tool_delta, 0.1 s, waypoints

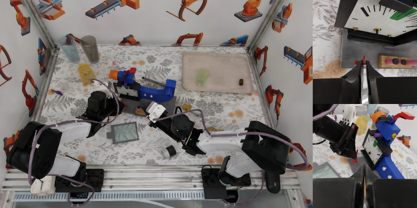R -35 754 405, -78 -1 63, 60 -31 74, 0. L -145 880 492, 37 49 79, 89 -43 -14, 4. Camera 954, 2 87 49, 100 -2 0

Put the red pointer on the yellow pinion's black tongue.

R501500500501500501500 L529515499493514497496
